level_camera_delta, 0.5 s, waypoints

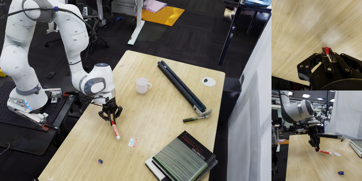R -130 1025 761, 11 95 -30, 93 1 37, 17. Camera 1061, 0 71 70, 100 0 0

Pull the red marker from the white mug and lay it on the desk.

R513515496497500498484
